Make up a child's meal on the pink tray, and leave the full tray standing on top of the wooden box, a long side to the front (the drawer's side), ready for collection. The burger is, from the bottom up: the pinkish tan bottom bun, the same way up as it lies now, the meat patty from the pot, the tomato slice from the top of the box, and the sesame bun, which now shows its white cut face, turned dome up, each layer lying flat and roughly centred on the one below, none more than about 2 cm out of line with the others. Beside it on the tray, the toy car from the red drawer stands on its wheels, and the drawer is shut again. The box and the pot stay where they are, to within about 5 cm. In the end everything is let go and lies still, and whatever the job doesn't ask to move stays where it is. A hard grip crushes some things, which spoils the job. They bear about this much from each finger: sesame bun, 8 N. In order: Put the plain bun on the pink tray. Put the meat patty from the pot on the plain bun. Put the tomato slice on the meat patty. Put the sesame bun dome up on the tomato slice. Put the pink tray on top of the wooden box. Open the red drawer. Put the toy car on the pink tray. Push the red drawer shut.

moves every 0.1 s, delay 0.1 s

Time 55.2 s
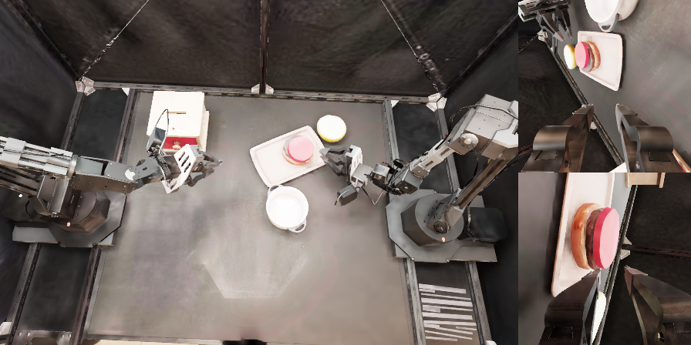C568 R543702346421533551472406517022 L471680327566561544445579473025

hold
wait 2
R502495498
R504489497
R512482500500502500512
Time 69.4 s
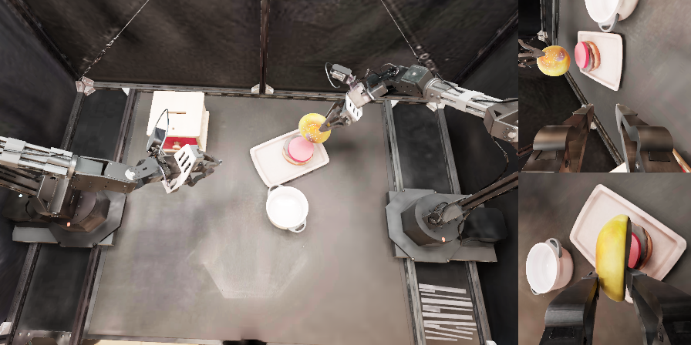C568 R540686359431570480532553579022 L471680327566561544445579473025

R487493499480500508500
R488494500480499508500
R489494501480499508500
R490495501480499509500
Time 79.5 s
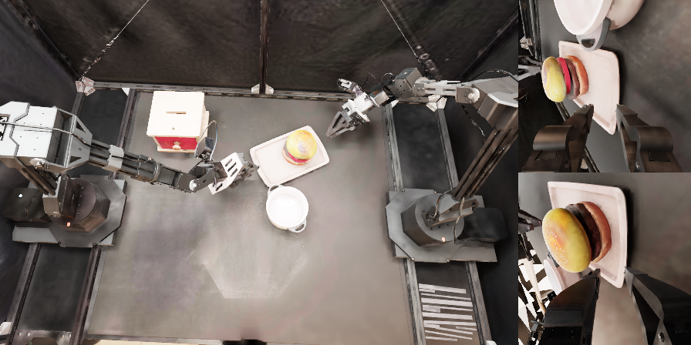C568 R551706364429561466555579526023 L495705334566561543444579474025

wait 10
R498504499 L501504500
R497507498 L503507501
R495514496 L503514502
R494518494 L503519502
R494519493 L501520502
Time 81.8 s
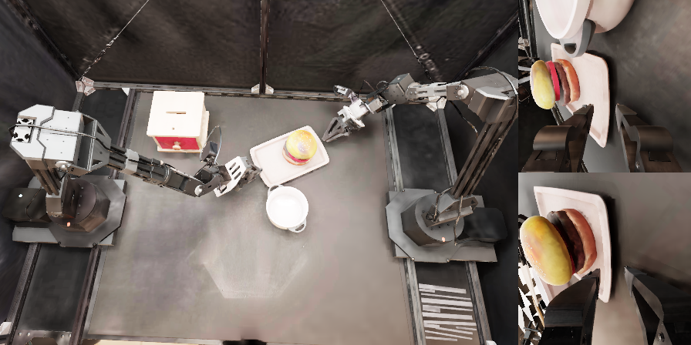C568 R549714364428562468555579527023 L497713335567560543446580474025

R498508494 L497508501
R498506495 L497507501
R499507494 L497507501
R498506494 L497507501
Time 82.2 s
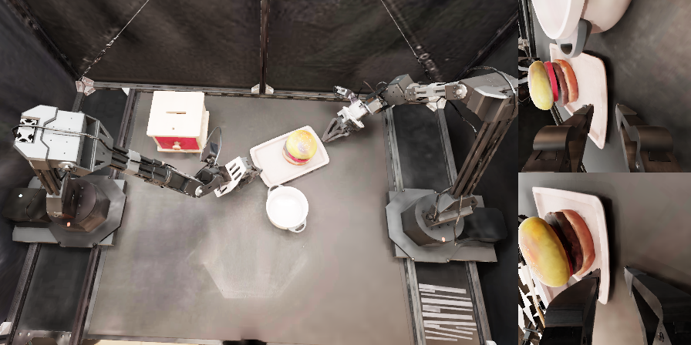C568 R549714364428561468555579527022 L497713335567560543446580474025

R498506494 L497507501
R499506495 L498505501
R499505495 L498504500
R499506495 L498503500
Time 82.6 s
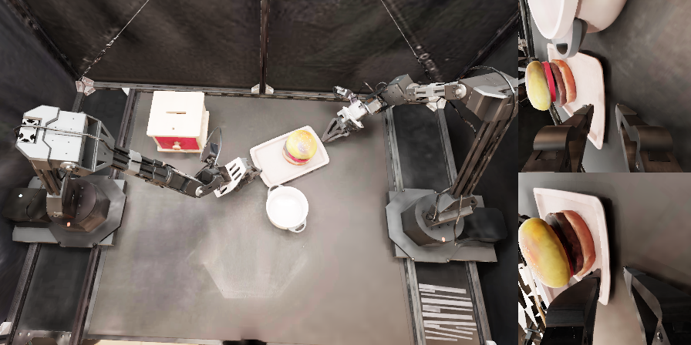C568 R549714364427561468555579526021 L497714335567560543445579474024

R497501494 L500500501
R493496492 L501496502
R490498490 L503498503
R488499490 L505498504
R490499493 L509498505
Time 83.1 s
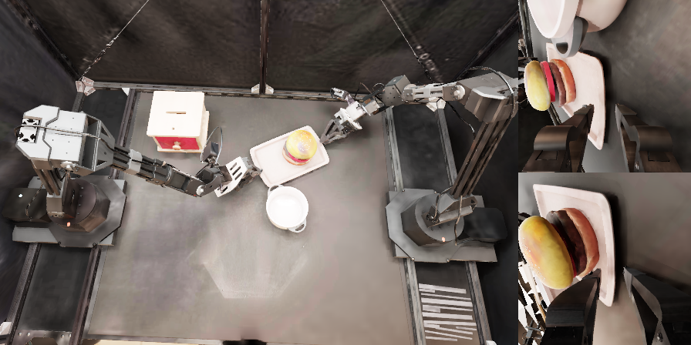C568 R547714362428561466555579526021 L497714335566561543445579473024

R491499494 L511499505
R493499496 L510499504
R494500496 L509499503
R495500496 L508499502
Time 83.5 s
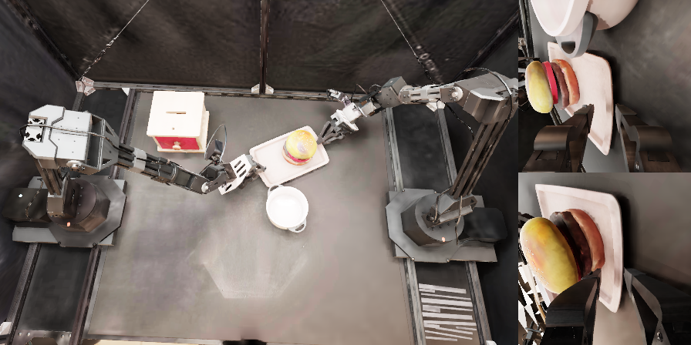C568 R544714361428561466555579527021 L500714337566561544445579473024

R497501497500500499494 L505501501500501499491
R499503497500500499494 L502502501500500499491
R499503497500500499481 L500502500500500500480
R500503497499500500484 L499501500500500500484
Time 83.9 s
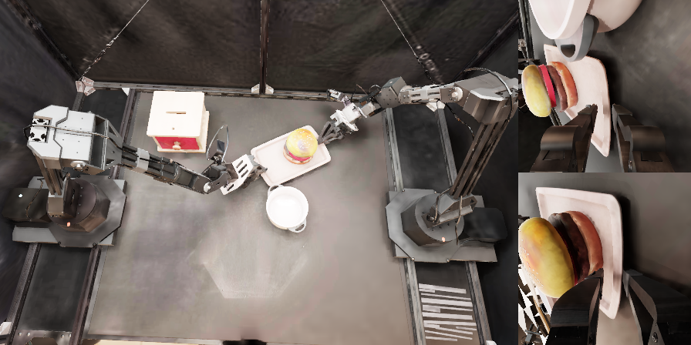C568 R545715361428562468556579526011 L501715337566561543445579473013

R498500497499499501495 L499499500501500499491
R498499497499499501495 L500497500501500499491
R498499497499499500495 L500497500501501500491
R498499496 L499498500
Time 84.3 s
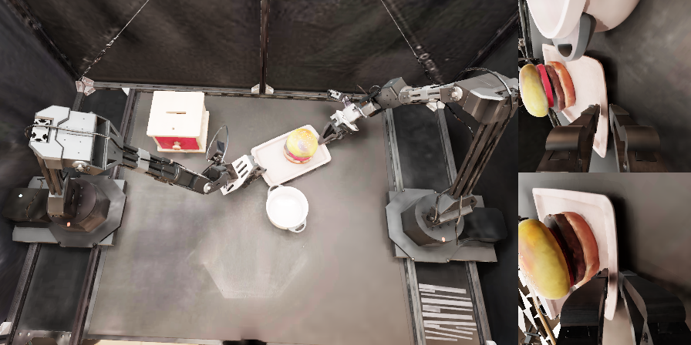C568 R545715362428562468556578526006 L501716337566561543445579473010

R499499496 L499498500
R499499496 L499498500
R498499497 L499498500
R498499497 L500497500
R499500497 L500497500
R499500497 L500498500
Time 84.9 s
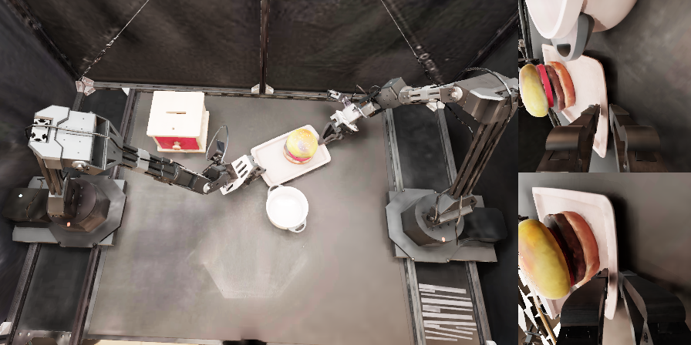C568 R545715361428562468556579526006 L501715337567561543445579474010

R499500498
L501498501
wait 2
L501498501
hold
R500496499 L500495501
R499491500 L500490500
R497482501 L498481501
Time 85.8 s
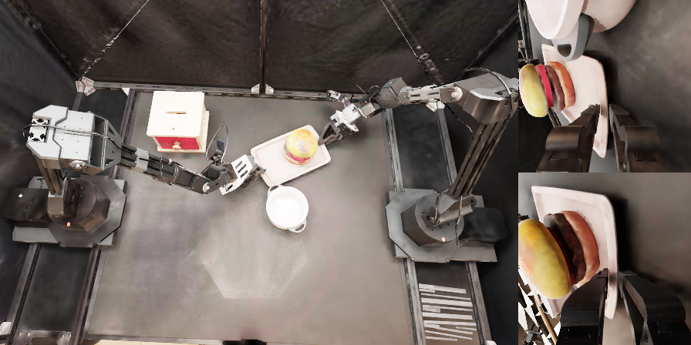C568 R545715361429562467556579526006 L501715337566561543444579474010

R495473503 L497474501
R489465503502501501495 L490467504500500499491
R482460505503502501495 L484463507500501498491
R477458506503504501495 L477462511500504499491
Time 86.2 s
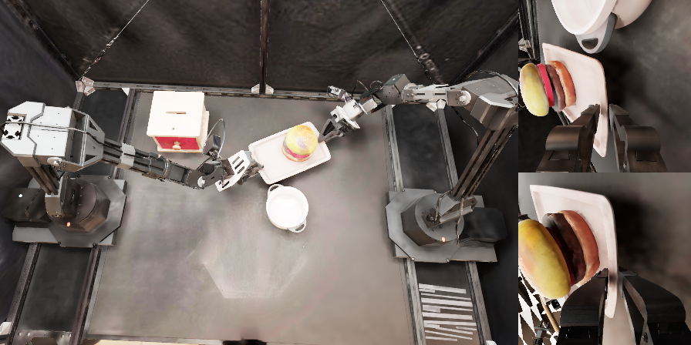C568 R543707360428561466557579523006 L498706337567561542443579475010

R474458507503505501495 L474462514499505499491
R472458507504506501495 L472464515499506499491
R471459506504507501495 L471465515500506499491
R468460506504507501495 L469467515500506499491
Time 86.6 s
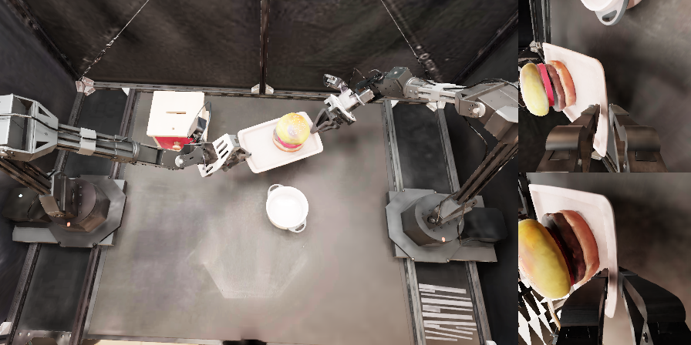C568 R535695361427561471559579518006 L489694341570562537442579479010

R466462506504507501495 L468469516500506499491
R464467507504506501495 L467475515500506499491
R462471507504506502495 L466480516500505500491
R471478507504504502495 L475488510499504500491
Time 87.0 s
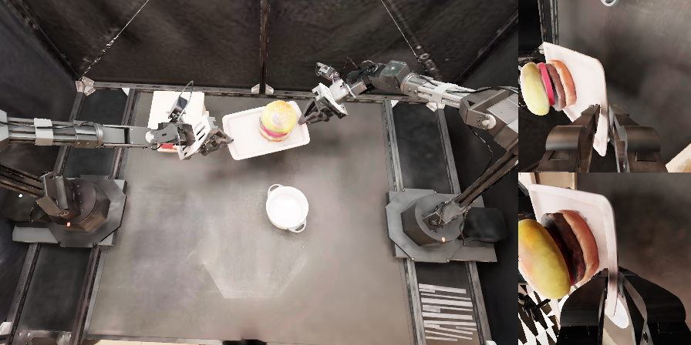C568 R524685362425562477560578514006 L477684347573561532441579484010

R470482507504504502495 L474493511499504500491
R465484506503505502495 L470496512499505499491
R471487506503504501495 L476499509498503499491
R469491507502505501495 L475502508497503499491
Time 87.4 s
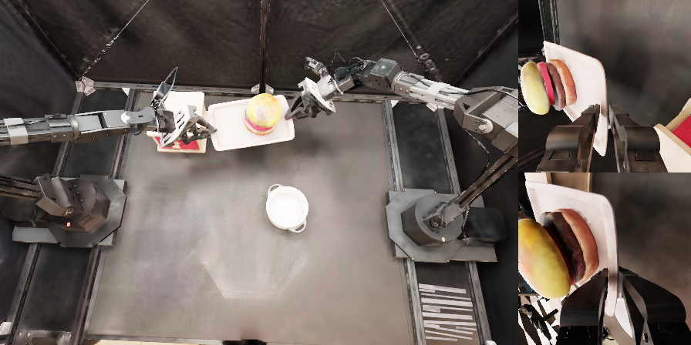C568 R515681363424562482561578511007 L466680351574561528440579490010

R465492509502506502495 L470504509497504500491
R470492508503505502495 L475504508497503500491
R468492509503505502495 L474505508497504500491
R464492510502506502495 L470505511497505500491
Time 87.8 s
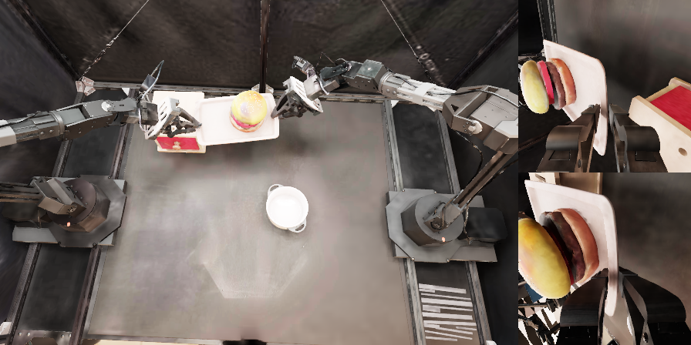C568 R507680364423562486562578508007 L457680355576560525439579492010

R471492509502504502495 L477505508497503500491
R471491509503505502495 L477505508497504500491
R466490509503505502495 L472505509498505501491
R472491508503505502495 L478505507497504500491
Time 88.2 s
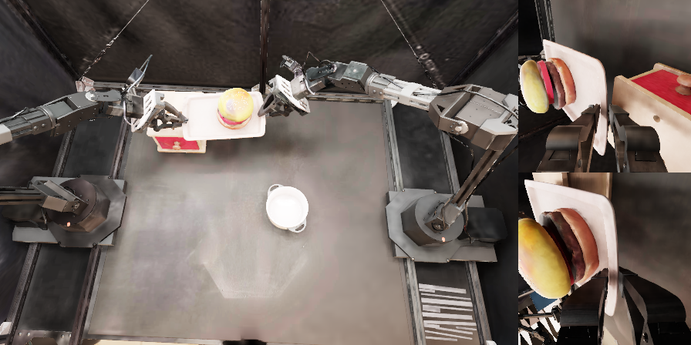C568 R496681365423563490563578505007 L446680359577561521439579495010

R470489510503505502495 L476504508497504500491
R466488511503506502495 L472504511497506500491
R471489511503505502495 L477503510498505500491
R469488512504505503495 L476502511498505500491
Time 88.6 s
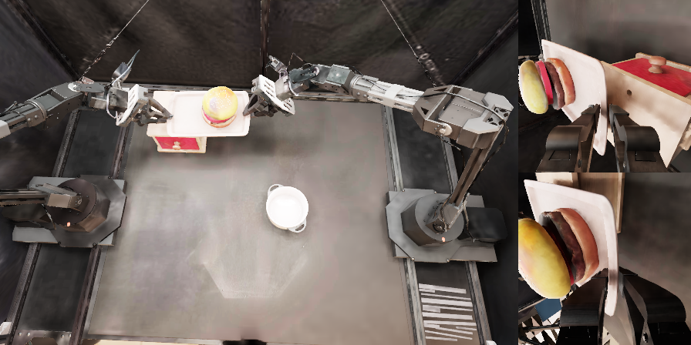C568 R488681365423563493563577501007 L437680361577561517438579497010

R465487513503506503495 L471502513498506500491
R470487511503506503495 L476502511498505500491
R471488512504505503495 L477503510498504499491
R472488514504504503495 L478504510498504499491
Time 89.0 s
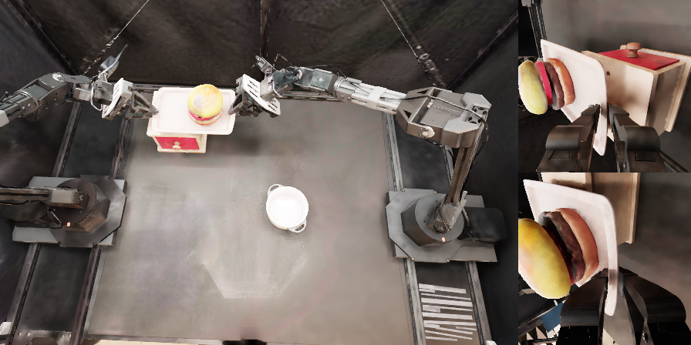C568 R477681367423564497564577498007 L426681365577562513437578501010

R472488515503504503495 L478504510498503499491
R480487513503503503495 L486503507498502499491
R483487513504502503495 L489503506
R484488514503502503495 L490504506
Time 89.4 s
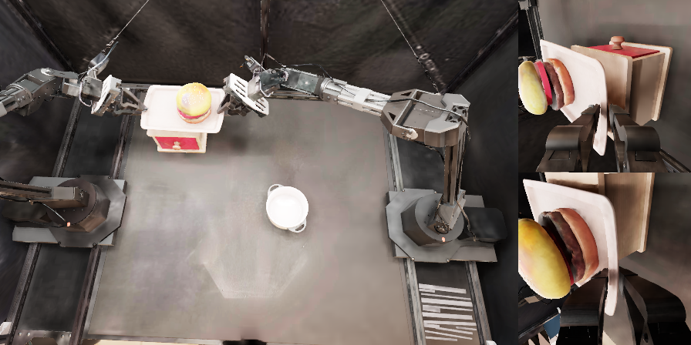C568 R470682368423564499564577497007 L419682368577562511437578502010

R485489513503502503495 L491505505
R487488513503502503495 L493505505
R489487513503502503495 L495504504
R492486512503502503495 L498502504
